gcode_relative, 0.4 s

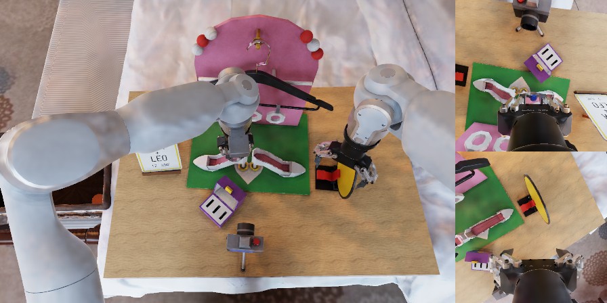R 462 -181 332, -14 0 -99, -44 -90 7, 100. L 519 75 246, -1 1 -100, -24 97 1, 31. Camera 167 26 1077, 40 8 -91, 14 -99 -2

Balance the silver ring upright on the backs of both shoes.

T1 G91 G1 X0.0 Y0.0 Z0.0 A0.0 B0.0 C0.0 S101.0
T2 G91 G1 X19.6 Y-19.2 Z3.7 A-0.5 B-0.1 C-4.6 S19.6
